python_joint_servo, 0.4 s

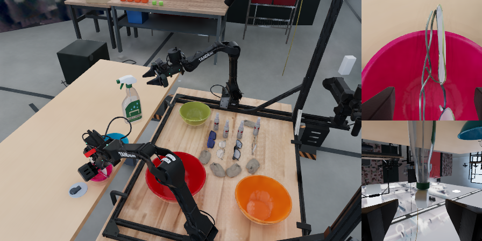R joints -65 97 66 20 -12 -2, 457 -199 287, 77 61 -18, -62 79 1, 73. L joints 73 117 89 -24 5 5, 504 284 127, 56 -25 -79, -42 -91 -1, 49. Camera -33 887 981, 21 -74 -64, -96 -27 0
right.servo_j([-1.127, 1.694, 1.154, 0.352, -0.218, -0.034])
right.gripper.move(0.073)
left.servo_j([1.269, 2.045, 1.562, -0.416, 0.079, 0.093])
left.gripper.move(0.049)

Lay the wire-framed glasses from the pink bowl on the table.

right.gripper.move(0.074)
left.servo_j([1.268, 2.052, 1.564, -0.410, 0.079, 0.093])
left.gripper.move(0.034)
